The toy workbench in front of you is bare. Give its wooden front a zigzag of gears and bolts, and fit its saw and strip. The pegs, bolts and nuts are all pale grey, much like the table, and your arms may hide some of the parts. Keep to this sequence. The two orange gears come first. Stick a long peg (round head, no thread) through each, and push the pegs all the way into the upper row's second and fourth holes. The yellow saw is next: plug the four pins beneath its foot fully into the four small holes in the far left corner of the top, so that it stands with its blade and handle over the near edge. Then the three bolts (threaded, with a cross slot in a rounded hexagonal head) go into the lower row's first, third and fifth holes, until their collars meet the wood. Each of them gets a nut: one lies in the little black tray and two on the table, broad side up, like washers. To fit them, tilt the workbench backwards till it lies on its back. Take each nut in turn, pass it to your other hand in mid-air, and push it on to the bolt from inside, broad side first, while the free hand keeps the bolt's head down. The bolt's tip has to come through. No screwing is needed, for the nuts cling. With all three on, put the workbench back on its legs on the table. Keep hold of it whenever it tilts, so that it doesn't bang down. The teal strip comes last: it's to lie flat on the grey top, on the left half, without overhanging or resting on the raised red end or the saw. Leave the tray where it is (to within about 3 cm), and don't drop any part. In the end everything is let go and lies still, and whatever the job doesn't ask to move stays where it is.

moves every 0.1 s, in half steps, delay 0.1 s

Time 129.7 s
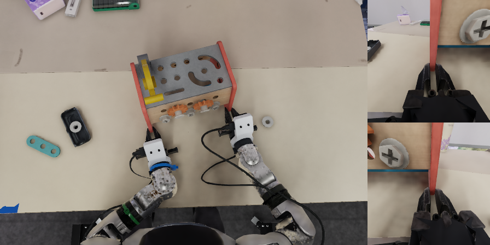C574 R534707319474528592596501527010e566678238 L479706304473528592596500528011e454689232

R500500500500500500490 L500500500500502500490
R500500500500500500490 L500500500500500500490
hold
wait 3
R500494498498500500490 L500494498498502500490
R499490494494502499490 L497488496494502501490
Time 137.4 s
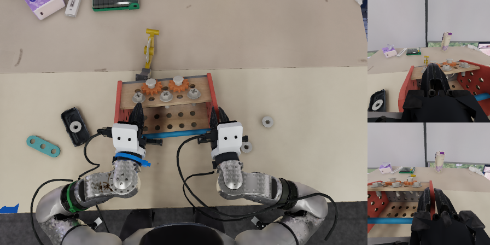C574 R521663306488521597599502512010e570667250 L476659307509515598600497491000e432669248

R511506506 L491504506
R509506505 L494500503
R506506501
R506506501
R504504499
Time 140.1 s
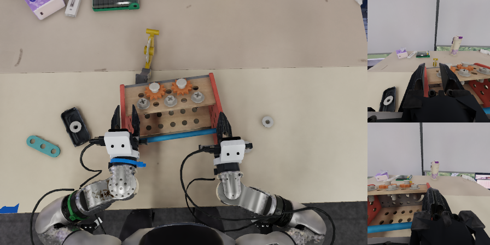C574 R524666303492499600600500508000e570673239 L468660305494503600600500506029e431673241

R493502493507496503500e504496497 L492496491510498500500
R493504493504496501500e504494499 L495496493508498501500
R492506491 L492496491508496501500
R492506491502496502500 L491498491509496503500
R492506491 L492498491508496501500
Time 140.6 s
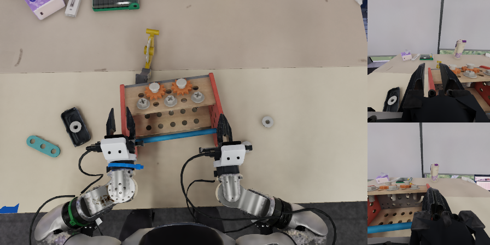C574 R524666302492494600600501508000e571673238 L465660304490497599599500510029e430674237

R493506493 L495496493506498501500e491492493
R493506493 L499498494e492490499
R493506495 L501502496
R493504495
R493504495
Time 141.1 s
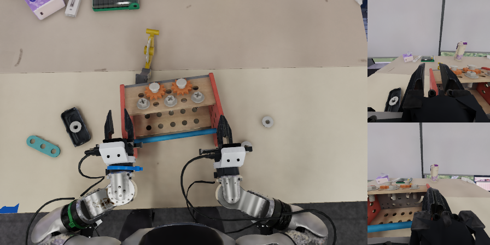C574 R524666301492493599600500508000e571673237 L465659303489494599599500511029e429673236

R493504495
R493504497
R493504497
R496502499
R498502498
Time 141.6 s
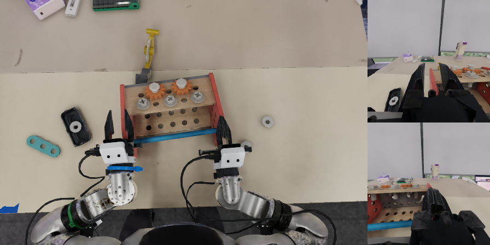C574 R524666301491494599600501509000e571673237 L465660303489494599599500511029e429673236

hold
hold
hold
R498502500502500500528 L503510493502498500500
R500500500502500500528 L506520487502496500500
R504502501500502500519 L509526480504494499500
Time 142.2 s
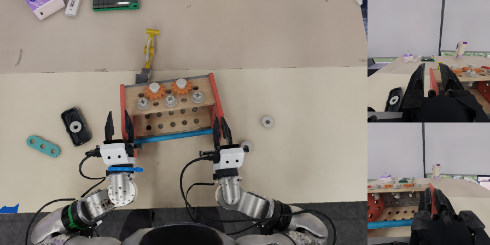C574 R522667300489494599599501512024e571673236 L465661301488494599599500512029e430674235

R507500503 L509526482504494499500
R502490502 L508518487
R501492508507498503500 L507514491
R502496512507496503500 L505514491
R503502516504494501500 L505516491
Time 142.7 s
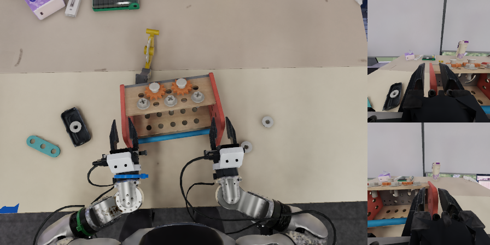C574 R523669301489495599599501511027e571673236 L466665298485492599599500515029e432677231

R503502516504496501500 L505516493
R503502516504496501500 L503516493
R500504514504494501500e503492508 L503516493
R500500512504494501500e505492507 L503512495
R499498506 L506506497
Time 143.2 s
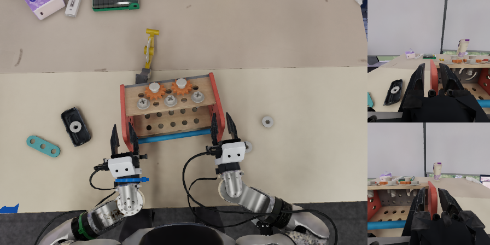C574 R524670304486493599599500514027e571672236 L466668297485492598599500516029e432677229

L504502499
R498496500 L504502499
R498496500 L504502499
R498496500 L504502499
hold
hold
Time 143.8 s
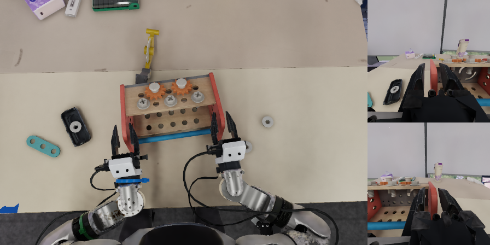C574 R524670305485493599599500515027e572672237 L466669297485492599599500515029e432678229

hold
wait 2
R500500500500500500473 L500500500500498500470
R500500500500500500473 L500500500500498500470
R500500500500500500487 L500500500500498500485
R498500500500500500490 L500500500500500500490
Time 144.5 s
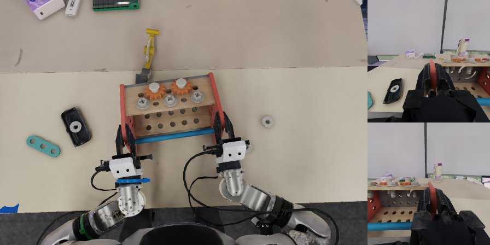C574 R524670305485493599599500515010e572672237 L466669297484492598599500516011e433678229

R507500495500504500490 L509500503500504500490
R513500492500508500490 L515500506500506500490
R529500481500516502490 L529500514500516500490
R540502473500524500490 L540500520500524500490
R552500469500532500490 L554500534500534498490
R556500471500538500490 L562500545500538498490
